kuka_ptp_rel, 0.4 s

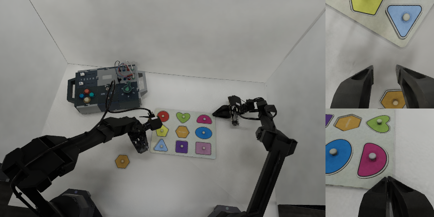R joints -18 66 -31 51 87 -131, 502 -273 16, -7 85 -52, 100 8 -1, 0. L joints -33 17 28 -7 38 34, 311 75 83, 5 -13 -99, -88 -48 2, 31. Camera 61 -32 934, 44 3 -90, 9 -100 1

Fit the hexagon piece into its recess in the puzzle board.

R: PTP_REL {A1 0.00, A2 0.02, A3 -0.04, A4 -0.01, A5 0.03, A6 0.05}
L: PTP_REL {A1 2.87, A2 -5.74, A3 15.16, A4 6.00, A5 -2.42, A6 -10.30}
L: GRIP(31.8)
